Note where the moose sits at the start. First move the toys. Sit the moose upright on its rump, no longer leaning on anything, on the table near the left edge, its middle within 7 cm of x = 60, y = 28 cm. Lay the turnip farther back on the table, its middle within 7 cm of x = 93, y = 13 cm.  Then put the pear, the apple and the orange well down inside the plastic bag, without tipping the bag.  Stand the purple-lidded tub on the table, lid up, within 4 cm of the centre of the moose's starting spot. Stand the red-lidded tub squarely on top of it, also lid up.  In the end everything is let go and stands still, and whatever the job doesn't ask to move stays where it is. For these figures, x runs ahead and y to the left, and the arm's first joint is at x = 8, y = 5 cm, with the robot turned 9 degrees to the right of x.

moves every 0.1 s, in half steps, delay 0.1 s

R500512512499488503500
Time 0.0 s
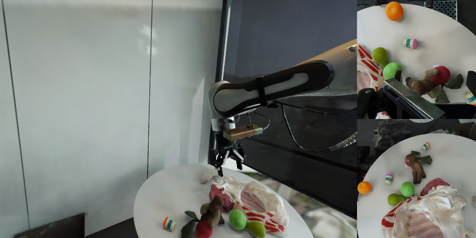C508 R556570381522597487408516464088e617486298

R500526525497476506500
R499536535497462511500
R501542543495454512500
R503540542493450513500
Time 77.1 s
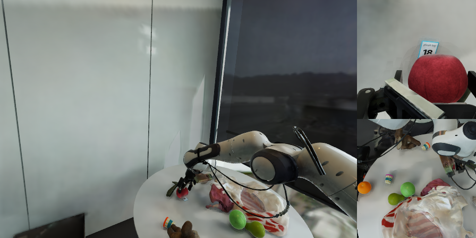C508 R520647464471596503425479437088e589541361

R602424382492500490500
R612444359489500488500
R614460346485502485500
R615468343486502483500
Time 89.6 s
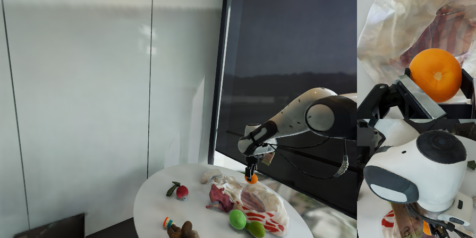C508 R622616460517598513434521428067e613502343

R502582520509492500490
R502588512507492501490
R501588511506492499490
R500586509506494499490
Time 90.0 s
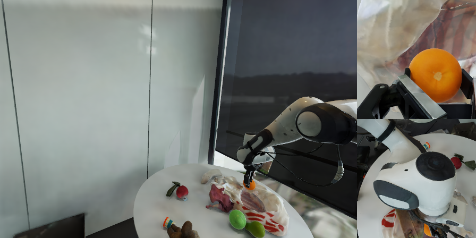C508 R622629461517597516436523427067e612507348

R500582509506494499490
R500558509506494499490
R500548509506496499490
R499540507506496499490
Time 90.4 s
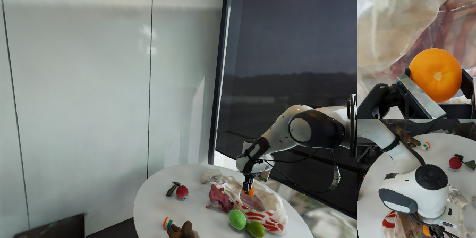C508 R622639461517597516437524426067e611511352

R499538507505496502490
R499538507505496502490e505518518
R501536506504496500490
R502532508504496500490
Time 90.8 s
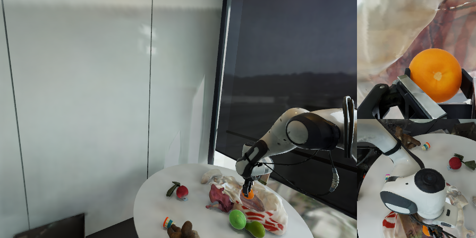C508 R622643461516597517436523426067e611513354

R502530508505496497490
R501528511505496497490
R501528511505496497490
R501522511506496499490
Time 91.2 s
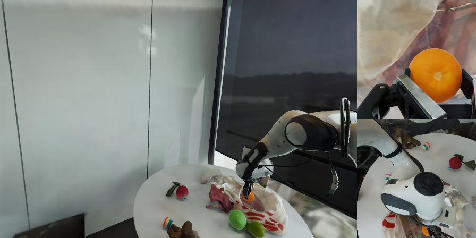C508 R622646461516597516437523426067e611515355

R501516511506496499490
R501512511506496499490
R501510511505496497490
R501510511
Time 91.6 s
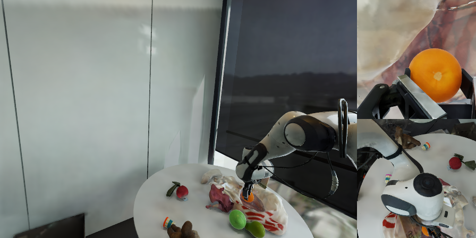C508 R622647461516597517437523426067e611515356

R501510511
R502510508
R502506504
R502502504
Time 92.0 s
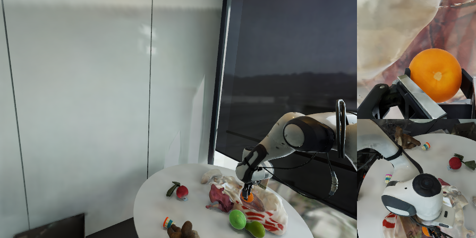C508 R622648462516597519437525426067e611516356

hold
hold
hold
hold
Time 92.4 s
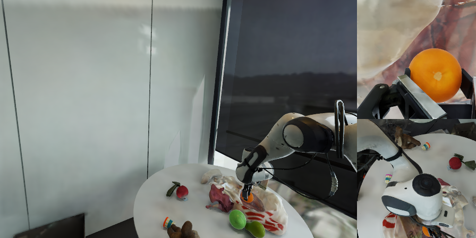C508 R622649462517597519439526425067e611516357

hold
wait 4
R501498497500502500514
R501500497498502501514
R500500496498502501514
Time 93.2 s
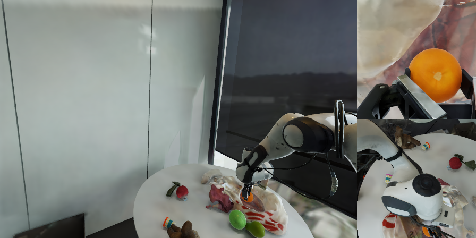C508 R622648463517597520438526426070e611516356

R500500496498502501507
R500462496
R500426496
R498384492
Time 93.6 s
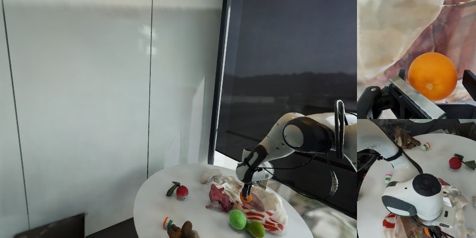C508 R622647463517596520438526426080e611515356

R494354485
R476352461496506502500
R461360437496514502500
R437402402496522505500
